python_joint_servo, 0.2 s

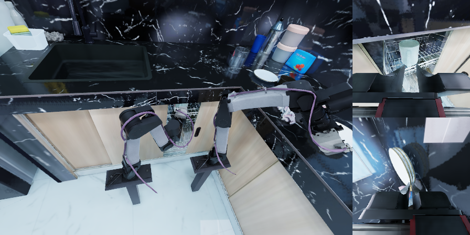R joints -122 75 105 -68 -8 84, -117 -529 43, -29 -75 -60, 23 55 -80, 5. L joints -70 97 25 85 -46 11, 249 -79 -187, 91 -38 16, -39 -92 -1, 33. Camera -331 150 416, 65 -24 -72, -22 -97 11
right.servo_j([-2.125, 1.301, 1.840, -1.186, -0.145, 1.471])
right.gripper.move(0.005)
left.servo_j([-1.222, 1.690, 0.439, 1.490, -0.806, 0.184])
left.gripper.move(0.033)

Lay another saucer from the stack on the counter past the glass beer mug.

right.servo_j([-2.138, 1.275, 1.871, -1.200, -0.174, 1.459])
right.gripper.move(0.000)
left.gripper.move(0.034)
